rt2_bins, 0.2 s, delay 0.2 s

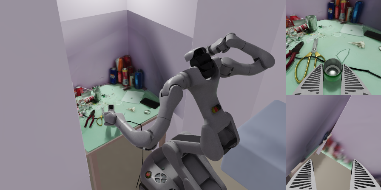R 330 -323 369, 78 1 -62, 34 -84 42, 119. L 453 321 40, 61 -45 -65, -60 -80 1, 59. Camera -798 1073 1244, 64 -53 -56, -64 -77 0

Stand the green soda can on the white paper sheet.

0 128 128 128 128 128 128 2 129 127 139 128 128 128 140
